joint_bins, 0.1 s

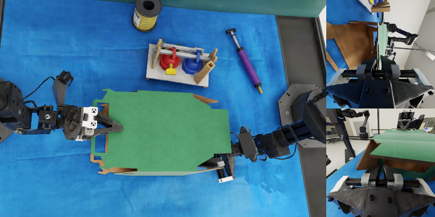R joints 27 37 56 15 -86 1, -133 -79 45, -19 98 -11, 98 19 0, 3. L joints -22 2 73 -23 -65 -84, -61 132 129, -2 -98 -21, 0 -21 98, 2. Camera -249 189 892, 29 -22 -93, -5 -98 21

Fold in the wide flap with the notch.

133 125 135 134 128 129 11 128 128 128 128 128 128 0
